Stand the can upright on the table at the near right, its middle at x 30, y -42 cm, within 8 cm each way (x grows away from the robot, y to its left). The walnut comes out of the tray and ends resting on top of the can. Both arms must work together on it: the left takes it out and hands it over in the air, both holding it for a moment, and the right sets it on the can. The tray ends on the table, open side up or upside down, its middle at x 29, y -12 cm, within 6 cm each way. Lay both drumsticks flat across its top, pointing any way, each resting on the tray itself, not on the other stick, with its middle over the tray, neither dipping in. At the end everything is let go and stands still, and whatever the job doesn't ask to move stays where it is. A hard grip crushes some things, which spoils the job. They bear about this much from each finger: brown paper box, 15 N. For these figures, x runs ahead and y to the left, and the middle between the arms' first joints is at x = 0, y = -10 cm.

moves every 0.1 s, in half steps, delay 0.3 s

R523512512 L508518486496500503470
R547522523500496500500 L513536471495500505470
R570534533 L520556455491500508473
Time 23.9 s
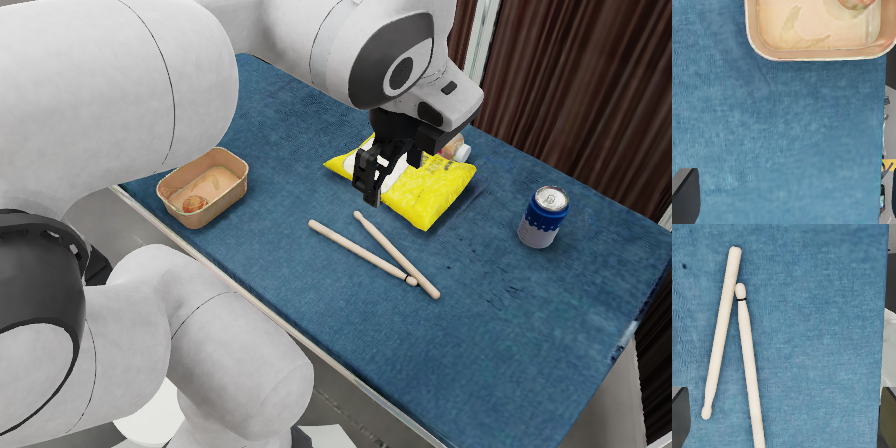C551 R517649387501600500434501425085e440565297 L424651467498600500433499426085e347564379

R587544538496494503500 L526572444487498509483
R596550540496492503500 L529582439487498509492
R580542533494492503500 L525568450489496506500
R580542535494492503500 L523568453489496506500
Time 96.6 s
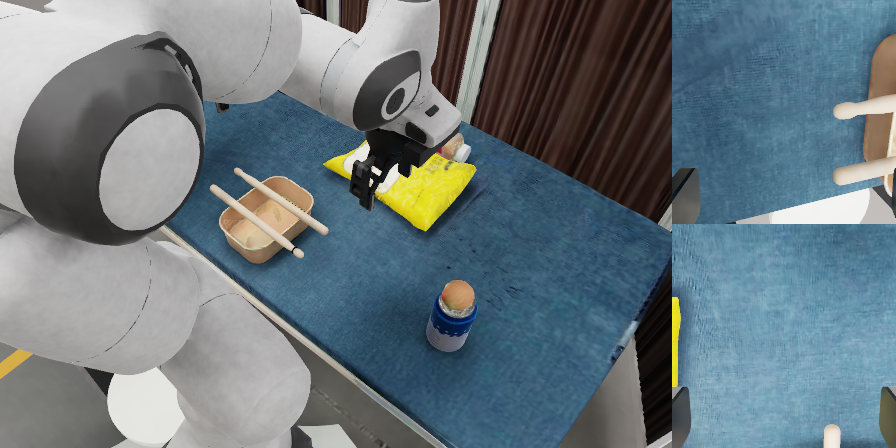C551 R517672404500600500433500425085e453557319 L440683464510592463571467437085e374556409

hold
hold
hold
hold
hold
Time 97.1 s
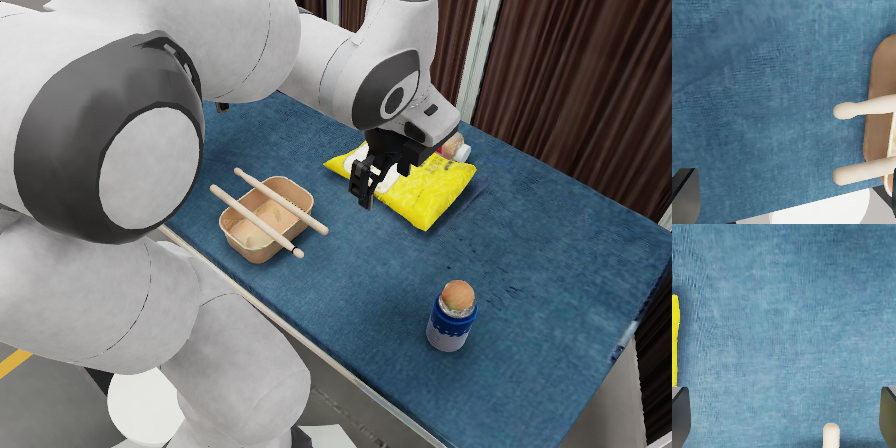C551 R517672404500600500434500425085e453557319 L440683464510592463571467437085e374556409

hold
hold
hold
hold
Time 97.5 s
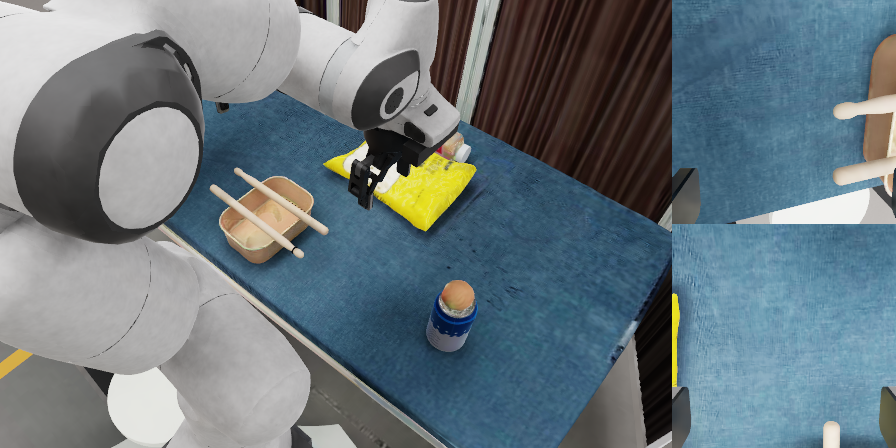C551 R517672405500600500433500425085e453557319 L440683464510592463571467437085e374556409

hold
hold
hold
hold
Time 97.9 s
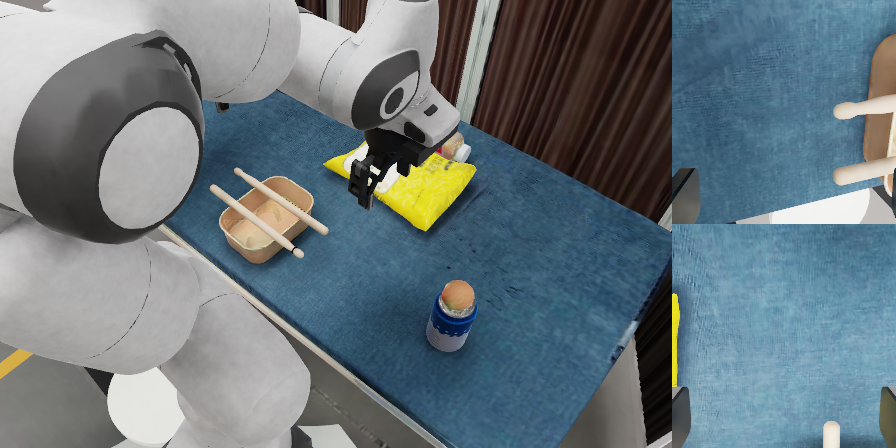C551 R517672405500600500433500425085e453557319 L440683464510592463571467437085e374556409

hold
hold
hold
hold
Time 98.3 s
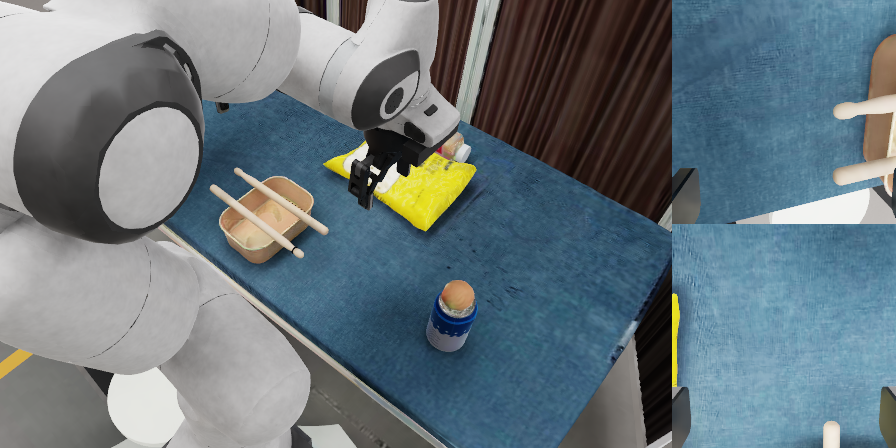C551 R517672405500600500433500425085e453557319 L440683464510592463571467437085e374556409

done
